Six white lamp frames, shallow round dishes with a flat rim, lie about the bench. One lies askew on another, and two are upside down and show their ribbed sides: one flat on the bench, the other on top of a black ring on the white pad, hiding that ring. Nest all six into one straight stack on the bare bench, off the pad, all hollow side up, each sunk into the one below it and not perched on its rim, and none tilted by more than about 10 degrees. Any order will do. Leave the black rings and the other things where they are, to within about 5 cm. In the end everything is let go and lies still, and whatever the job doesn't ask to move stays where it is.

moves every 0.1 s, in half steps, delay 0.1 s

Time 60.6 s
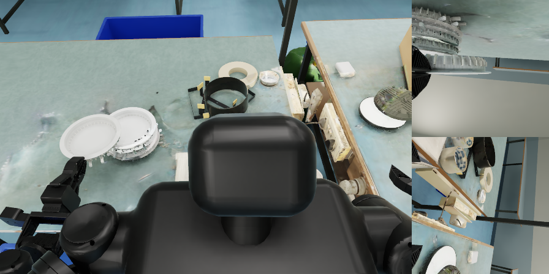C551 R618654360462528588591496540094e589668246 L411659368510504599494400504004e405612232

L577484575507514507497e476596541
L566480562507512507497e480574540
L551478543505510505497e485552532
L531486526504506503497e491530521
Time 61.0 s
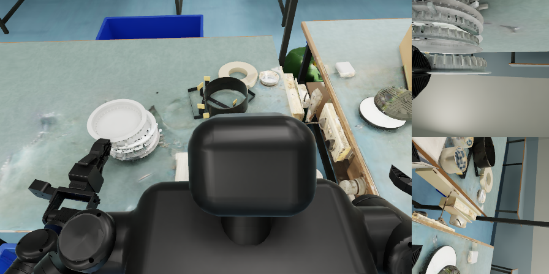C551 R618654360462528588591496540094e589668246 L425658381519501598499400501004e401630239

L514490512e497514510
L508496503
L504498501
hold
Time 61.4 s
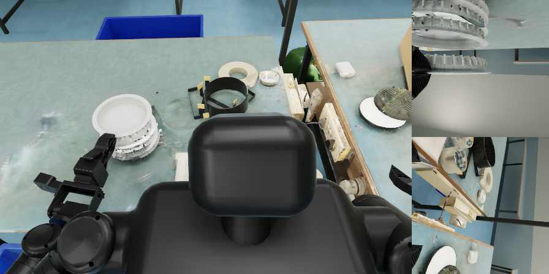C551 R618654360462528588591496540094e589668246 L427657383521500598500400500004e400633241

hold
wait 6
L500504500
L502506500
L500508500
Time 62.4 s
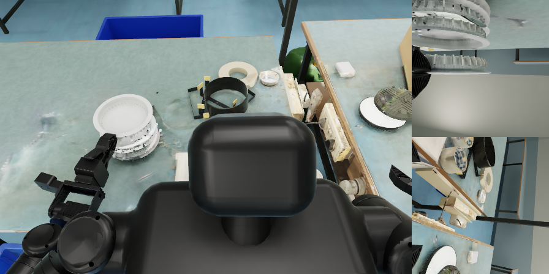C551 R618654360462528588591496540094e589668246 L428657383521500598500400500004e400633241

L498508500
L498508500
L498508500
L498508500
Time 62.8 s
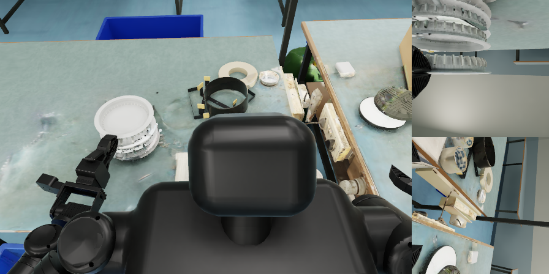C551 R618654360462528588591496540094e589668246 L428658383521500598500400500004e400634242

L498508500
L498506500
L498508500
L498508500
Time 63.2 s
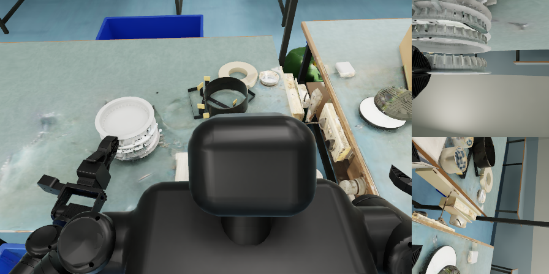C551 R618654360462528588591496540094e589668246 L428659383521500598500400500004e400634242

L498508500
L498508500
L498508500
L498508500
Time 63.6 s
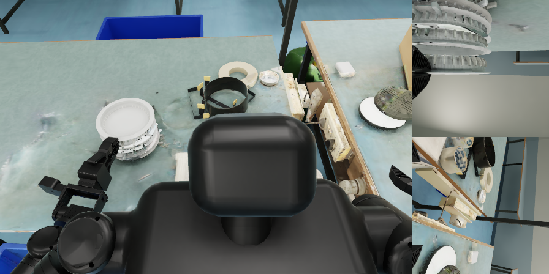C551 R618654360462528588591496540094e589668246 L428661383521500598500400500004e399634242

L498508500
L498508500
L498508500
L498508500
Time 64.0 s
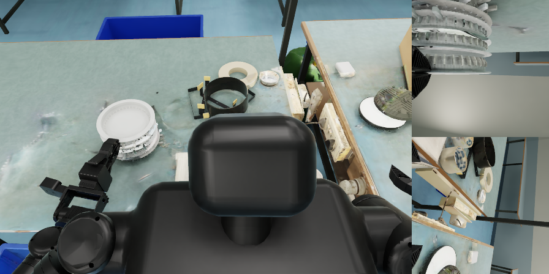C551 R618654360462528588591496540094e589668246 L428662383521500598500400500004e399635243

L496508499
L496508499
L498508500
L500506500
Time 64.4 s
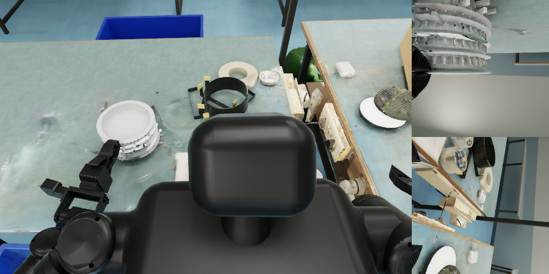C551 R618654360462528588591496540094e589668246 L428663383521500598500400500004e399635243

L498506502
L498508502
L498508500
L498508500
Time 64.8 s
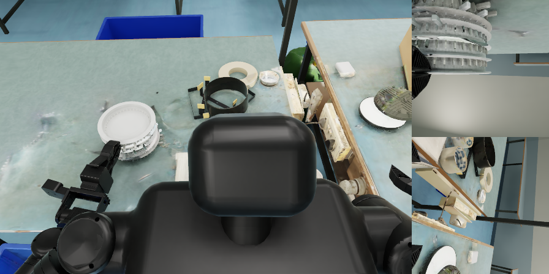C551 R618654360462528588591496540094e589668246 L428664383521500598500400500004e399636243

L496508499
L496510499
L496512499
L496514499
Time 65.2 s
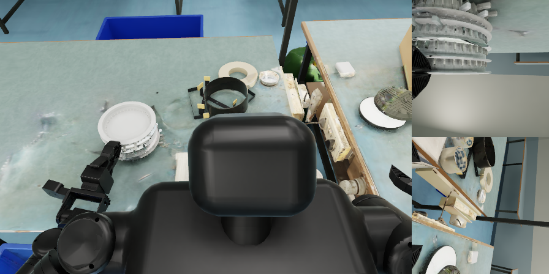C551 R618654360462528588591496540094e589668246 L429665383521499598500400499004e399636244

L496516499
L496514499
L500500500500500500497
hold
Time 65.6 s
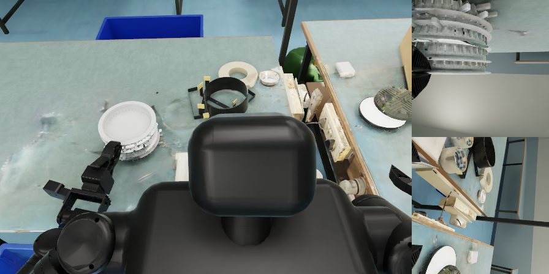C551 R618654360462528588591496540094e589668246 L429665383521498598500400498004e399636244

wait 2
L498500500
L496498499496498499497
L496498499
L494502499
L494506499
L494508499
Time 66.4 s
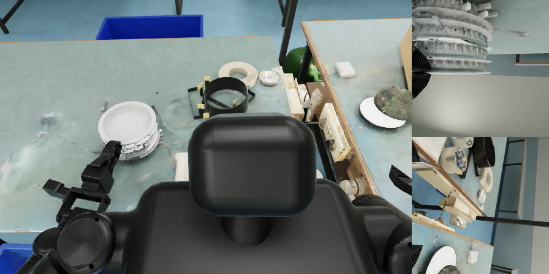C551 R618654360462528588591496540094e589668246 L429665383521500598500400500004e399636244

L496510497
L496510499
L496512499
L496514499
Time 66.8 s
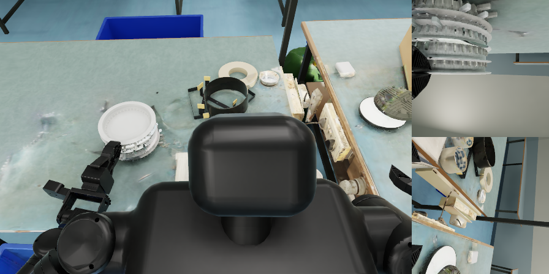C551 R618654360462528588591496540094e589668246 L429665383521499598499400499004e399636244

L496514499
L500500500500500500497
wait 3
L496500499
L494498499498500502497
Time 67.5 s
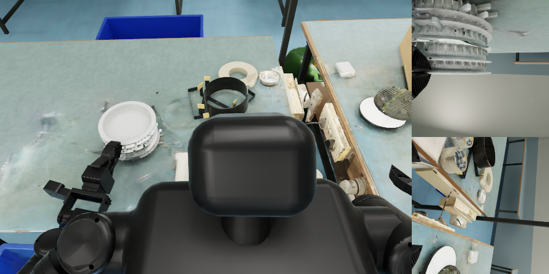C551 R618654360462528588591496540094e589668246 L429665383521499598499400499004e399636244

L496498497
L496502497
L496506499
L496508499
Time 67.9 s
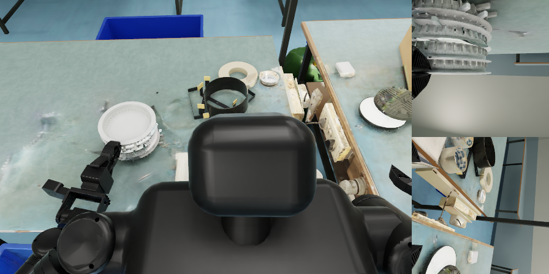C551 R618654360462528588591496540094e589668246 L428665383521500598500400500004e399636244

L496510499
L496510499
L496512499
L496514499
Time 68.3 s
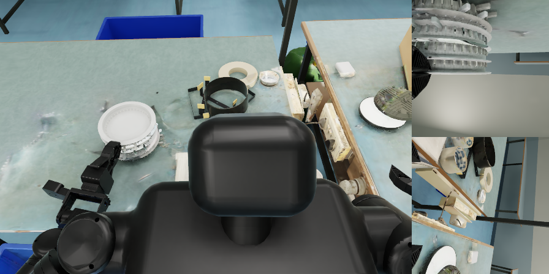C551 R618654360462528588591496540094e589668246 L428665383521499598500400499004e399636244

L496514499
L500500500500500500497
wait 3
L498500500
L496496499498500500497
L496494499
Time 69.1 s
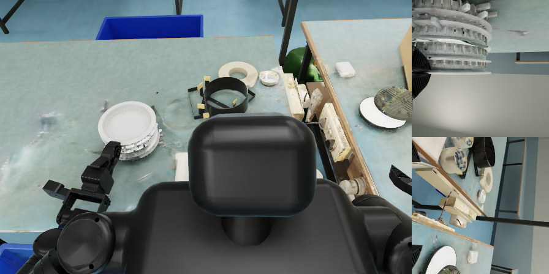C551 R618654360462528588591496540094e589668246 L428665383521499598500400499004e399636244

L494494499498500500497
L494496501498504500497
L492498501500508500497
L490500503500508502497
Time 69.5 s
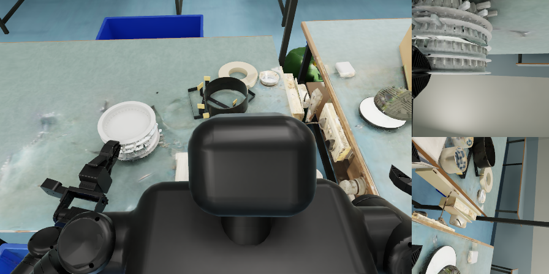C551 R618654360462528588591496540094e589668246 L428664383524500597499400500004e398634244

L490500503500508502497
L492500503500508500497
L492500503
L492500501502506500497
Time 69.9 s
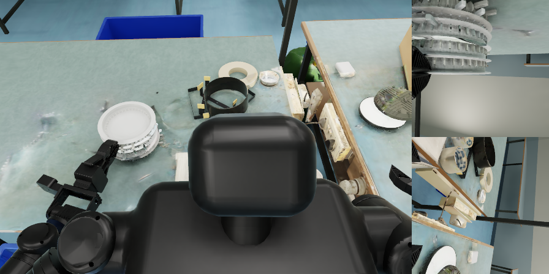C551 R618654360462528588591496540094e589668246 L427664384529501596500400501004e396632245

L492500501502508500497
L489502505500508502497
L491500505500508500497
L492500503500508500497
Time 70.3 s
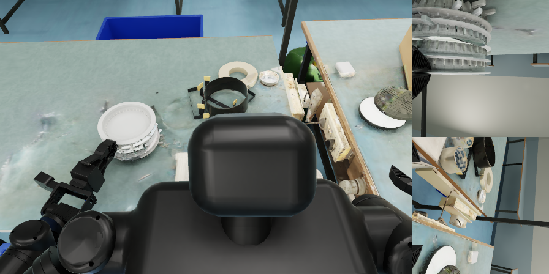C551 R618654360462528588591496540094e589668246 L426665384534500594500400500004e394631247

L492502501
L492502503500506500497
L492502503500508500497
L489502505502508500497
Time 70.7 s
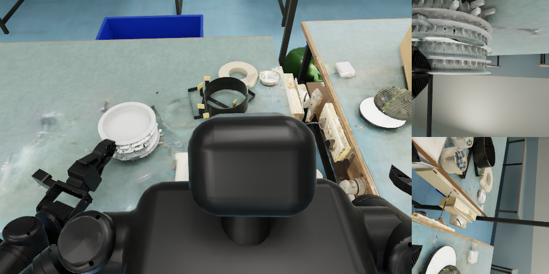C551 R618654360462528588591496540094e589668246 L425665384539501592500400501004e393630249

L492502503502508500497
L494502503
L496504501
L496506501
